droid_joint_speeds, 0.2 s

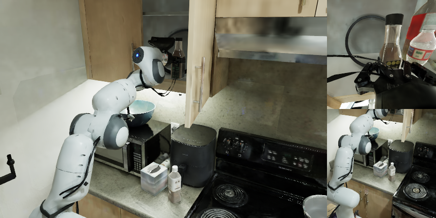R joints 0 23 -1 -60 -22 161 -156, 856 -4 751, 98 -13 -18, -13 -99 1, 68. Camera -381 -558 965, 83 44 -35, 46 -89 0

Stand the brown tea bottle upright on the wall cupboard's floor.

[-0.20, 0.10, 0.33, 0.11, -0.27, -0.04, 0.11, 0.68]
